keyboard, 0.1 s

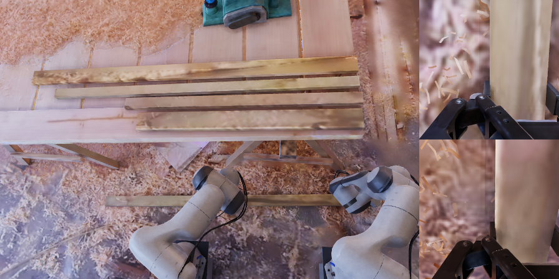R 451 1973 330, -11 99 1, -2 1 -100, 61. L -209 1971 344, -17 99 1, 2 -1 100, 61. Camera 1986, -14 93 34, 99 15 0

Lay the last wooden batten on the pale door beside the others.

R> r13 s1 x41 L> r13 s1 x41
